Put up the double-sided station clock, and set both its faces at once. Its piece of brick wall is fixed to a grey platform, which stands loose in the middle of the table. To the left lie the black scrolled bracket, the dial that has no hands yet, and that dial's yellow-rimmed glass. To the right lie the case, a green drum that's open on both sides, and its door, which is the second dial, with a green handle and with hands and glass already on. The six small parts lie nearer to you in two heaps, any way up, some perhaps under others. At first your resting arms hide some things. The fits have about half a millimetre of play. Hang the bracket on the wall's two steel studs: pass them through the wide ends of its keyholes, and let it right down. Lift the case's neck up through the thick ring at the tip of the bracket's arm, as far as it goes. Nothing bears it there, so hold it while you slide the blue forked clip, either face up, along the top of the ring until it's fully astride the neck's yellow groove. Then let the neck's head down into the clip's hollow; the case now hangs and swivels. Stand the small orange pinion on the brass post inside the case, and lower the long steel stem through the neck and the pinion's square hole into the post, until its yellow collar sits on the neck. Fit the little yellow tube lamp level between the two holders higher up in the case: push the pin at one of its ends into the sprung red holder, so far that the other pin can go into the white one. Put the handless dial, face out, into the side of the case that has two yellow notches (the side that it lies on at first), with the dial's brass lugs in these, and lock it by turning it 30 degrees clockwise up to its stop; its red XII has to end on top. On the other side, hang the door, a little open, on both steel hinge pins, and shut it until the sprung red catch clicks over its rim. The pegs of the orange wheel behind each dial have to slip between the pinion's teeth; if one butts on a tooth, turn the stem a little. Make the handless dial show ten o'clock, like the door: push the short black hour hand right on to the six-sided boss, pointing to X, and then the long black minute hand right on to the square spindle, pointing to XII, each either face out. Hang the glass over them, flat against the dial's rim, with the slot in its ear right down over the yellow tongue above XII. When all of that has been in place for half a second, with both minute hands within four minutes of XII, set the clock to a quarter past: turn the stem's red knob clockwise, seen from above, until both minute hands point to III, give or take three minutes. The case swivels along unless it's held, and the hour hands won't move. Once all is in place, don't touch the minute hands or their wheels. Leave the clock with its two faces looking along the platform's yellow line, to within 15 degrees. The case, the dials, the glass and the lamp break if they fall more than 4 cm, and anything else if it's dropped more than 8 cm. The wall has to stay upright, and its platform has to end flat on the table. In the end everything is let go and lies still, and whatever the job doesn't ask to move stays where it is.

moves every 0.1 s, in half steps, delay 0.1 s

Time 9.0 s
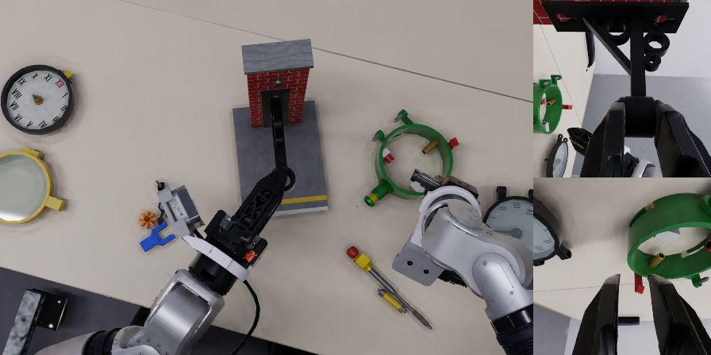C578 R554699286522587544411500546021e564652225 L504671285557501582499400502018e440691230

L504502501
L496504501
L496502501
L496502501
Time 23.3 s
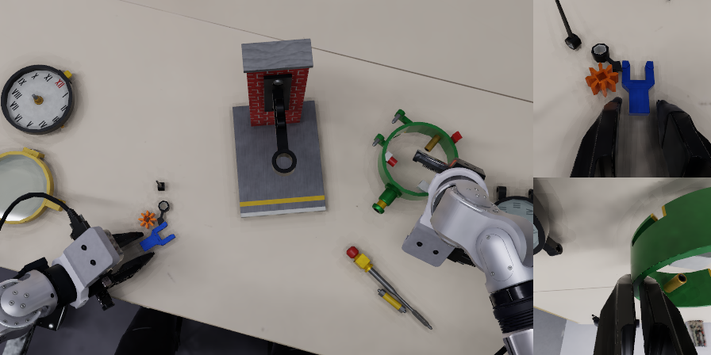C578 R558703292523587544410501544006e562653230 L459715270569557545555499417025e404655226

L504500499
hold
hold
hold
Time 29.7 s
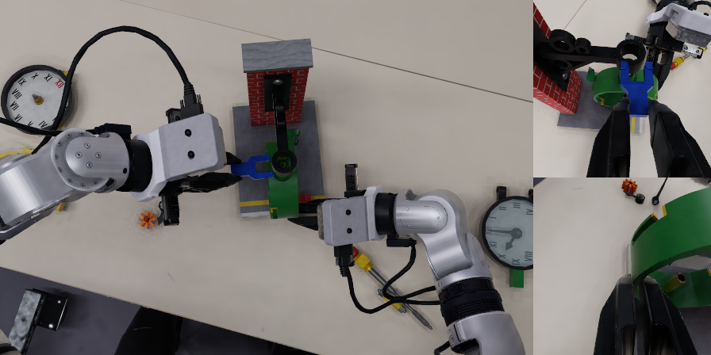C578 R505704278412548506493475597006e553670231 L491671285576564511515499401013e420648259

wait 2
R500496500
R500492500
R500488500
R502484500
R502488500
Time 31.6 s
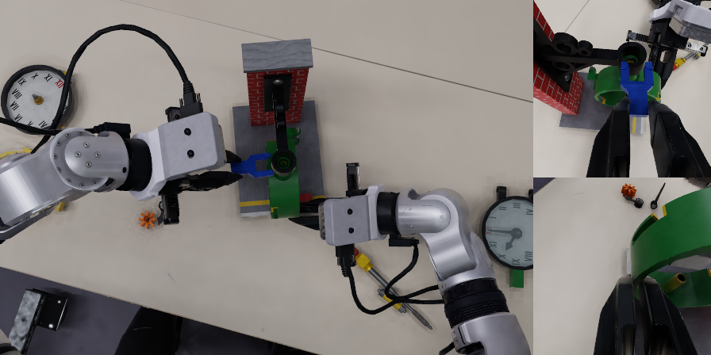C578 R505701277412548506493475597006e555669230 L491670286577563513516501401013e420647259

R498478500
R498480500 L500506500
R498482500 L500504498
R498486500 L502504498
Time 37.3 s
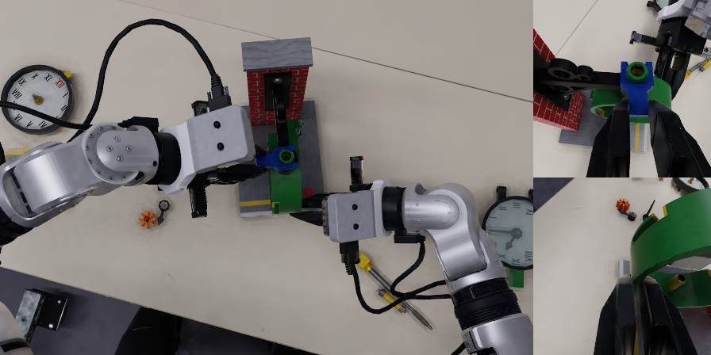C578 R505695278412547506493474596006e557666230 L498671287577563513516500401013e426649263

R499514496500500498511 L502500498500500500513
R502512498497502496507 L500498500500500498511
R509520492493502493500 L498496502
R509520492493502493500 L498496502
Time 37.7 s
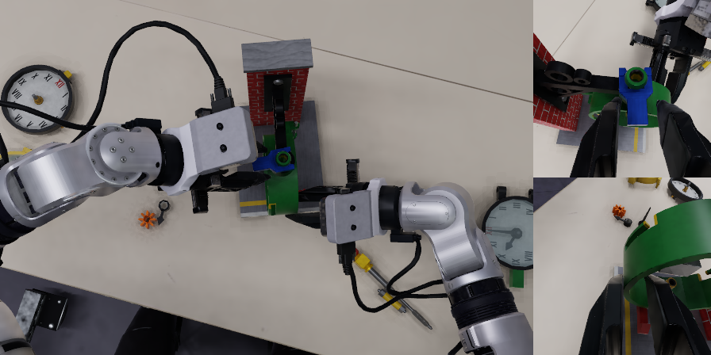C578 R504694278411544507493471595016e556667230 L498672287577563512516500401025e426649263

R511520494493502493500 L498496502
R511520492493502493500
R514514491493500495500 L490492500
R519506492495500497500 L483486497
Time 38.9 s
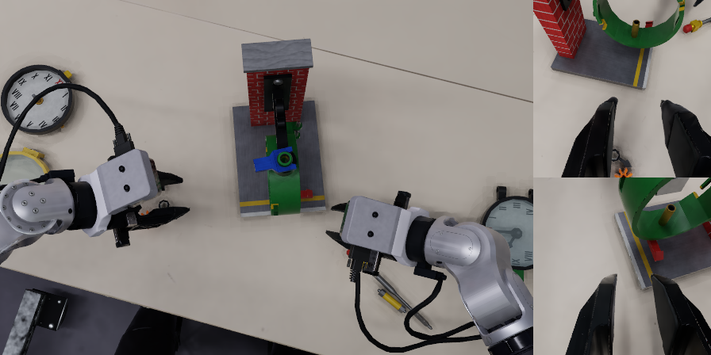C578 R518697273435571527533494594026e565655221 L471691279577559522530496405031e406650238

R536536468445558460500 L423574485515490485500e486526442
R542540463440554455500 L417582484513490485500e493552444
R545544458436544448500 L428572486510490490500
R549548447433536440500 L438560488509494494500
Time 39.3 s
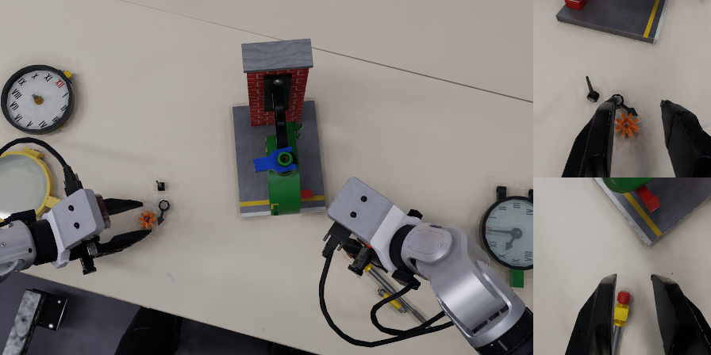C578 R522700271459588523558506581026e563652226 L459704277580551531537499407031e404653229

R545540452444522444500 L467538486
R540530453454512452500 L485522485
R530520465472506473500 L497510486
R511516473482504489500 L499508486
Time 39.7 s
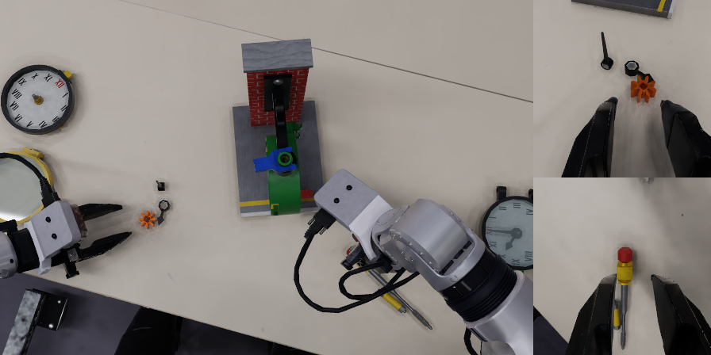C578 R529705266491600500570506572026e557650239 L453709277580548535539502408031e404658226

R505510485491502498500 L500508488
R501506494 L500508488
R501504496 L500506490
R502502498 L501504494
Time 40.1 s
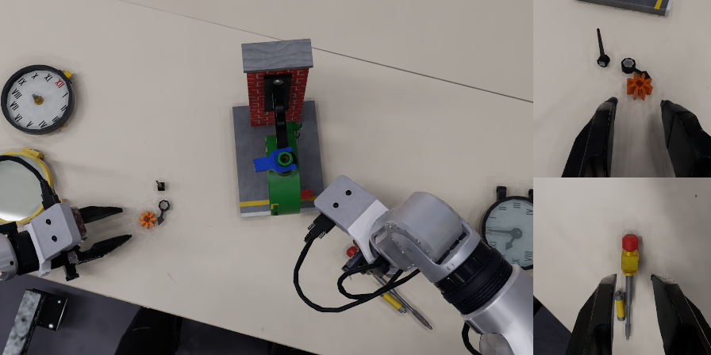C578 R530706264492600497570507571026e556650240 L453710276580549534538501408031e404658226

hold
hold
hold
hold
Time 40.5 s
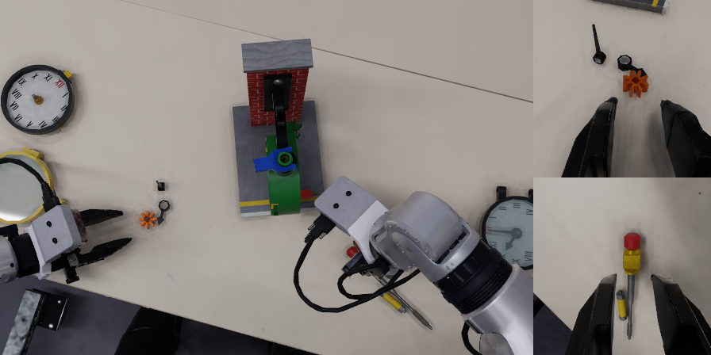C578 R530706264492600496570508571026e556650240 L453710275581549534538500408031e404658226

R498516498506500499500 L511506506
R498528498512500498500 L520510508499500496500
R493532497512500500500 L524514509
R490524500508498500500e505498495 L520518506500500498500
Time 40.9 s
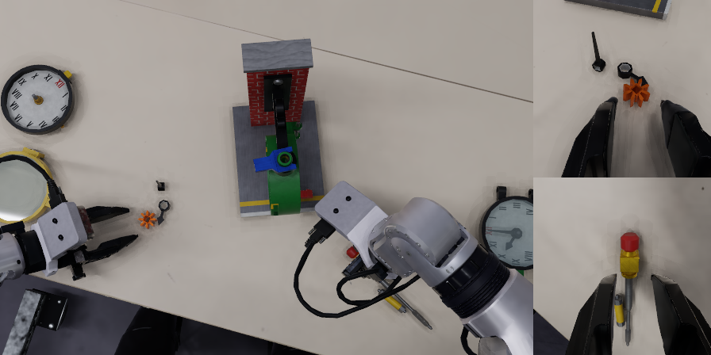C578 R530709264494600500571504571026e557652239 L456710276582547534538500408031e405660226

R492520502e502488500 L515516505
R495516495 L511512504
R496518493 L509510504
R499514496 L509508504
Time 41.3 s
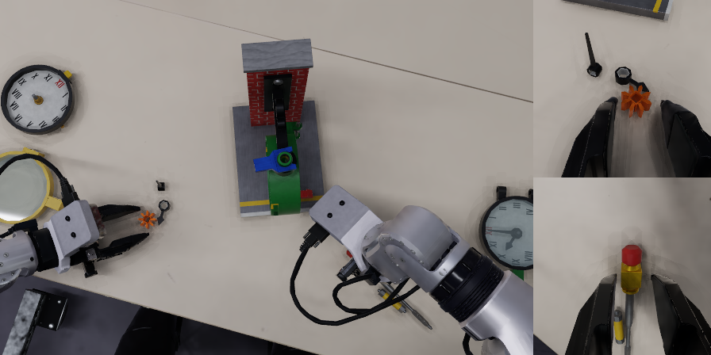C578 R529712264495600503570502572026e557651239 L458712277582547533538499407031e406663227

R500514498e500490502 L509508504
R500510498e500486502 L509508504
R499506496 L511508504
R498504492 L509506504
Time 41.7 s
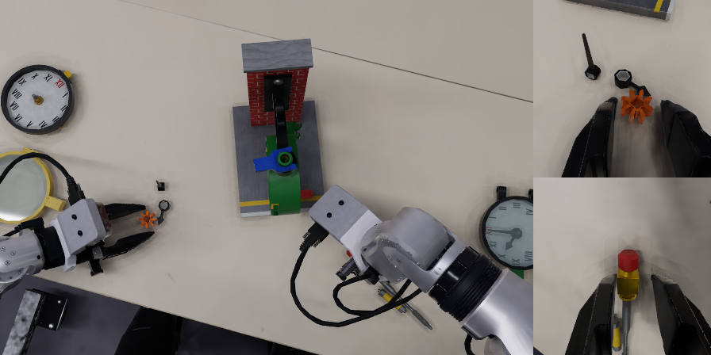C578 R529714265495600504569501572026e557650239 L460713277582547533538499408031e407664227

R499500496 L505504503
hold
hold
hold
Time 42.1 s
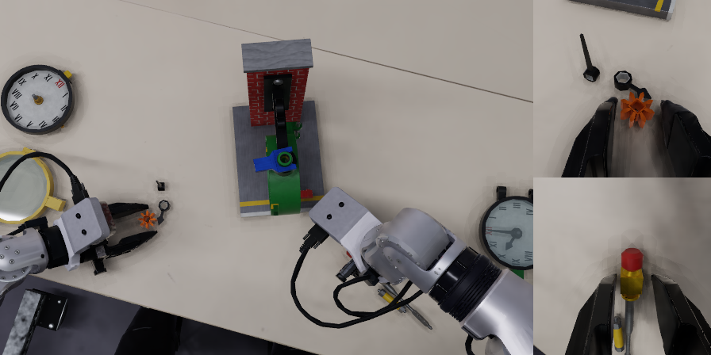C578 R529714264495600503570502572026e557650239 L461714278582547533538499408031e407665228

hold
hold
hold
R500500500502500500474 L500500500500500500469
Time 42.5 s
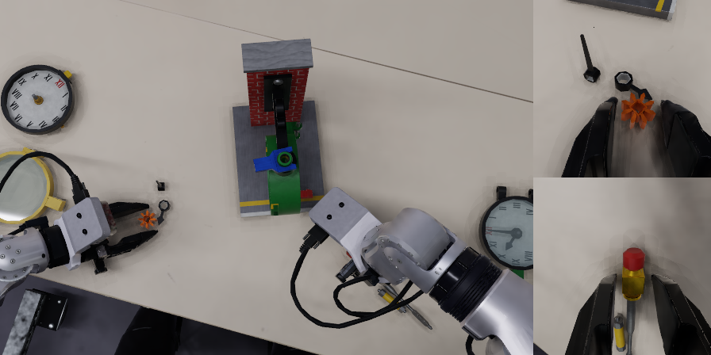C578 R529714264494600502570502571026e557650239 L461714278582547533538499408031e407665228

R500500500502500500474 L500500500500500500469
R500500498500500500487 L500500500500500500479
R500502498500500500486 L500500500500500498479
R500502498500500500486 L500500500500502498479
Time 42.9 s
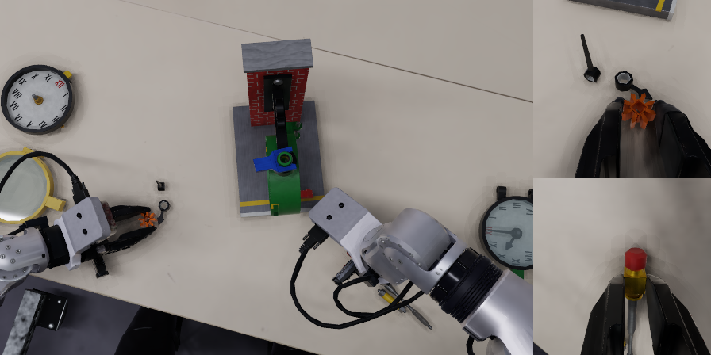C578 R529714264494600503570502571015e557650239 L461714278582547533538499408021e407665228

R498486498 L498488500
R498468498 L498478498
R498448498 L500460498
R498436500 L502448502
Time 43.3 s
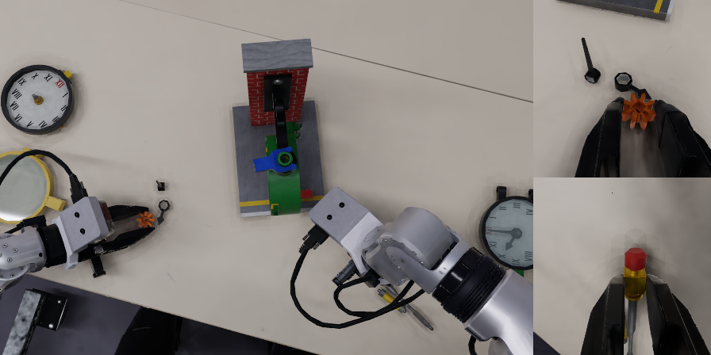C578 R529711264494600503570502571015e557648239 L460712278582547532537499407021e406664228

R498456498 L503460504
R497480496e500476500 L503478504
R497496496e500486500 L501492504
L498496502
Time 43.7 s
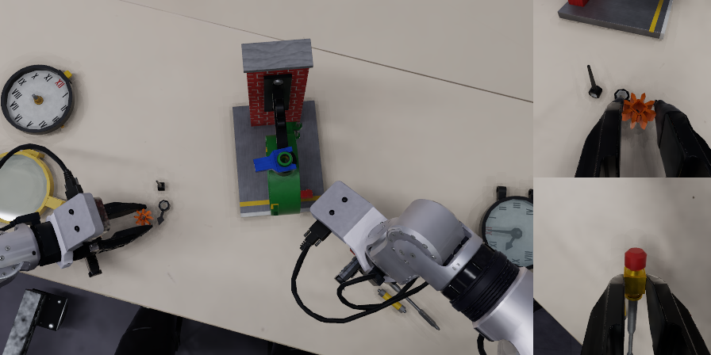C578 R529704264495600504570501571015e558643239 L461707278582547532537499407021e405659228

R499502496 L498496502
L498496502
hold
hold
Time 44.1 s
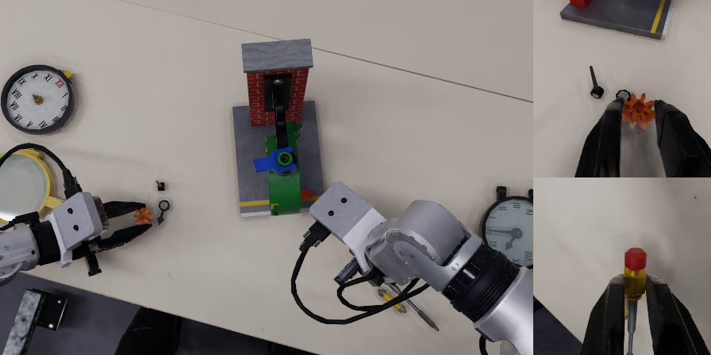C578 R529704264494600503570502572015e558643239 L460707278582547533537499407021e405659228

hold
hold
R493478497506496511490 L524490505500508502490
R487454495511490522490 L545480511500518502490
R473414499523480544490 L584464520500534502490
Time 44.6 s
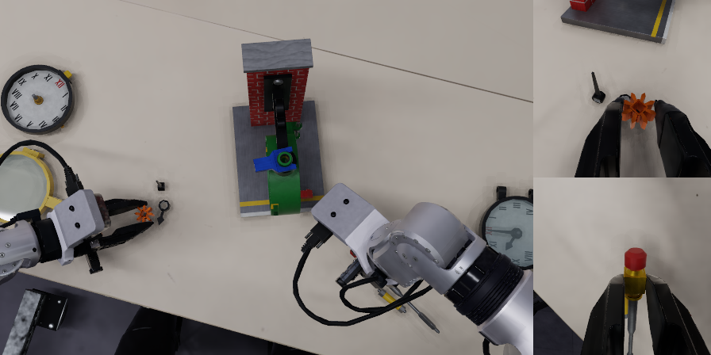C578 R529702263491600504570504572015e559641237 L462705279583546531535500406021e406660230

R459388500530472559490 L606458521498544502490
R453370511538468566490 L618456521497550505490
R442366518539464570490 L616464519493550507490
R441366530539464572490 L595482516494536509490
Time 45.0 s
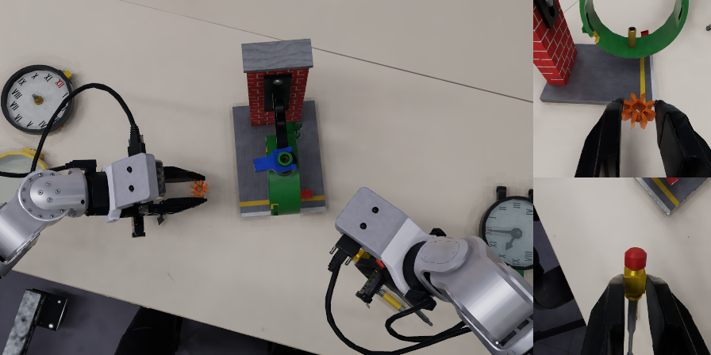C578 R524684263457589516558514581015e565635223 L482694285589544509509503400021e413664244

R444366536539464572490 L578498513494524509490
R447368550539466572490 L548508507495512507490
R452370555539470572490 L534506505499506504490
R454376564537472572490 L515504505
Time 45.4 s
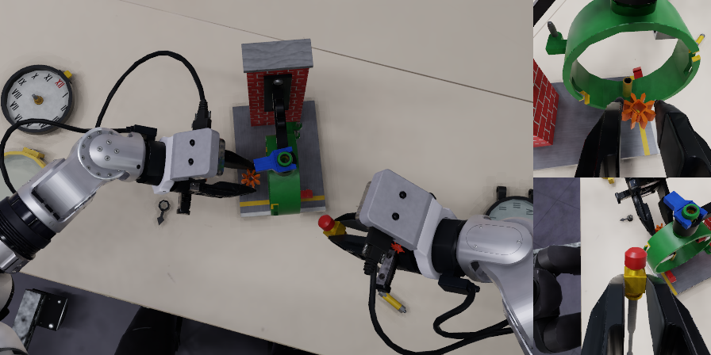C578 R514662269421559519533515593015e565634219 L495693287588547495495499400021e423666255

R455376568533474573490 L511498504
R459382578533474571490 L507496505
R462384585532478569490 L507494505
R478424564524486548490 L507492505
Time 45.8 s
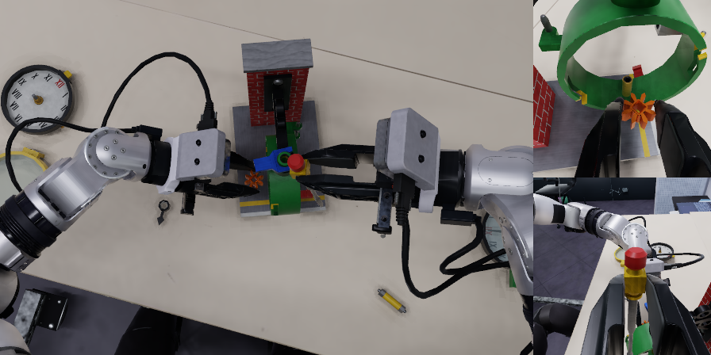C578 R504643281402518509511507599015e562640231 L496694287588548494495498400021e424667255

R494464542516496527490 L507492503
R506488517508500511490 L505494503
R501492506505498505490
R502494500
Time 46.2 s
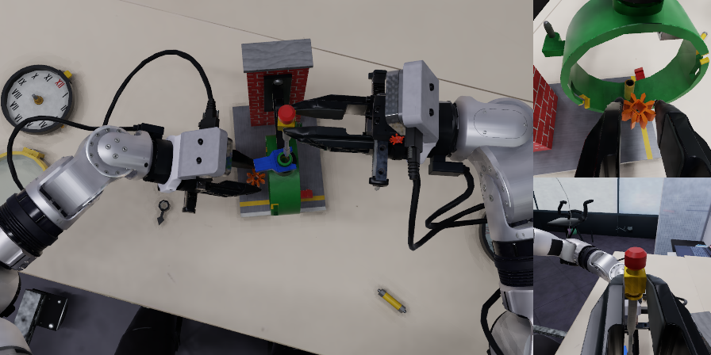C578 R502637288400501506506501600015e557644240 L497693287588548495494500400021e425666256

R500492498
R498492498
R498492498
R498492498
R498494498
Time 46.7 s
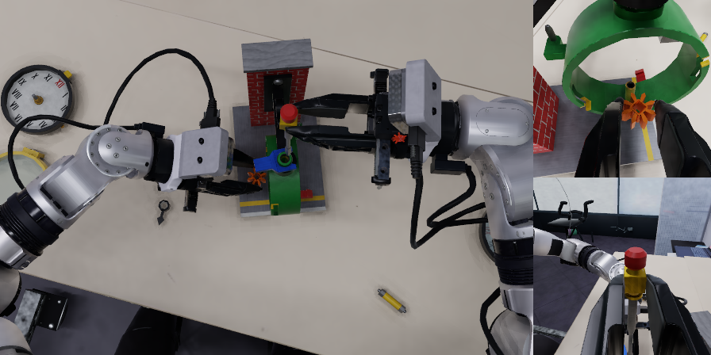C578 R502637288400501506506500600015e557644240 L497693287588548495494500400021e425666256

R498496498
hold
hold
hold
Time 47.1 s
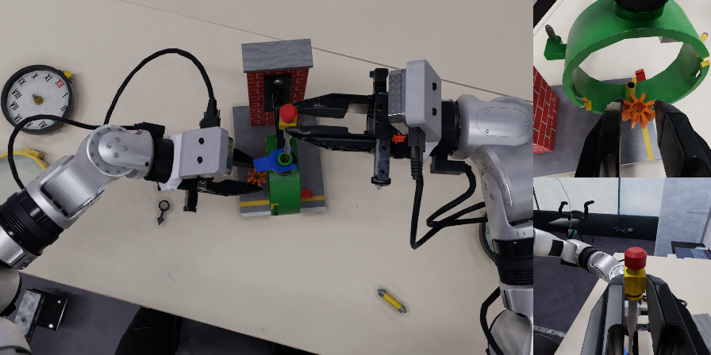C578 R502637288400501506506500600015e557644240 L497693287588548495494500400021e425666256

hold
R502506498501500504490 L510502500
R504514497 L520502500
R502514498 L527502501
R502508500 L525504503
R502510500 L523504503
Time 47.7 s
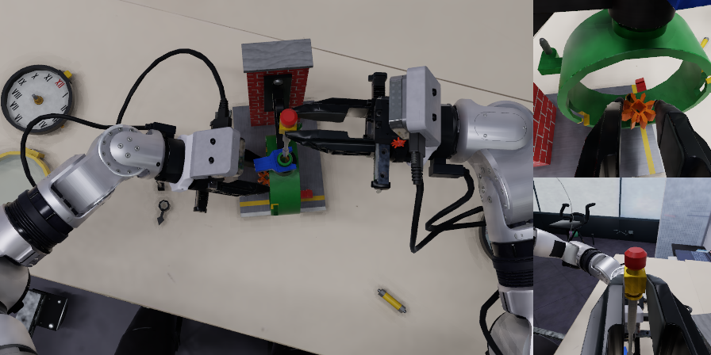C578 R502638288400499505505499600015e557645240 L500693287588547494493500400021e427667257

R502514502 L521504502
R502516502 L517504503
R502518502 L511502502
R502524502 L504502501
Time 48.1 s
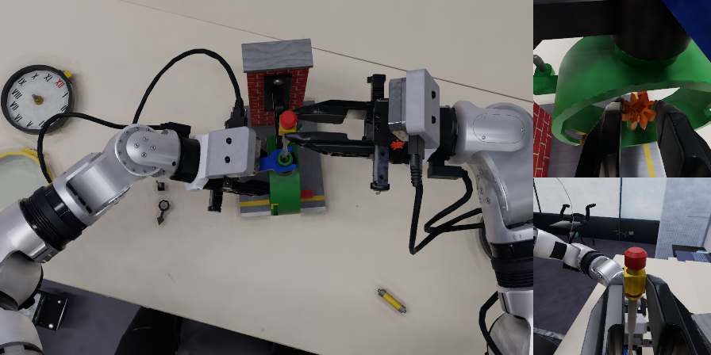C578 R502639287400498505505499600015e557646240 L504693287588547494494500400021e430668259

R500520502
R500516502 L500504500
R500512502 L500508500
R502512502 L500508500
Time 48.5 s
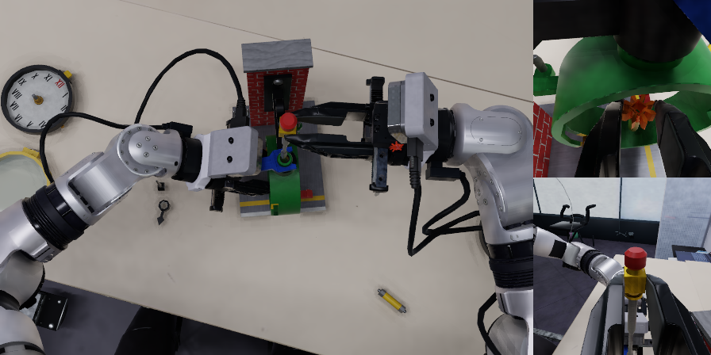C578 R502640287400498505505498600015e557647240 L504694287588548495494500400021e430668259

R502512502 L500504500
R502512502 L500504498
R500508502 L500504498
R500504502
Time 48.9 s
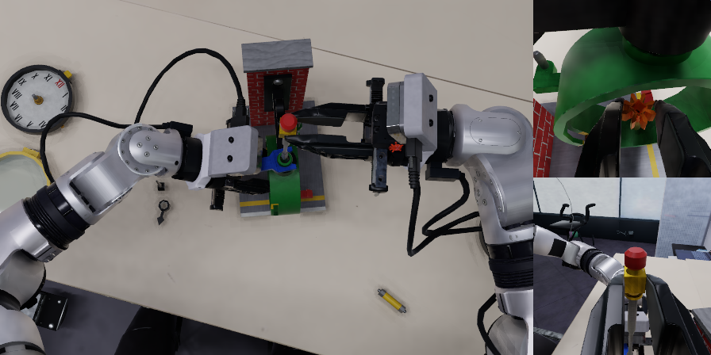C578 R502641288400498505505499600015e557647239 L504694288588548495494500400021e430668259

hold
hold
hold
hold
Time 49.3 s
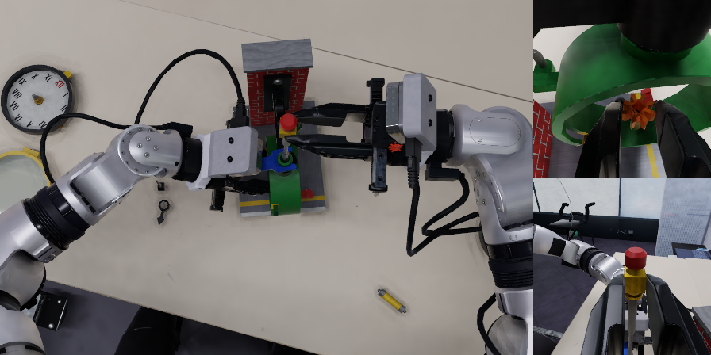C578 R502641288400499505505499600015e557647239 L504695288588548495494500400021e430668259

hold
R500510500
R500520500
R500536500
R500546500500498502490
R500550500
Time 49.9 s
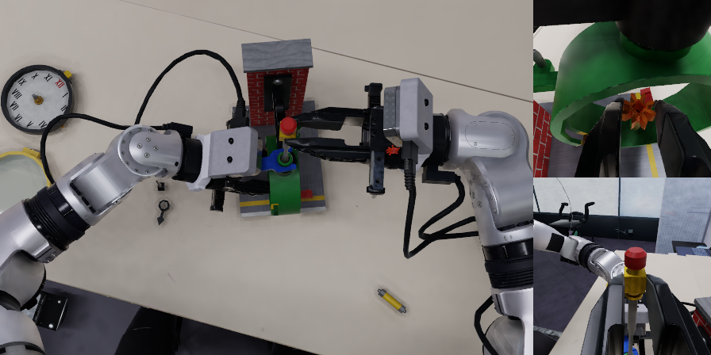C578 R502647288400498506506500600015e557650239 L504695288588548495494500400021e430668259

R500548500500500500490
R500532500
R500526500
R500524500
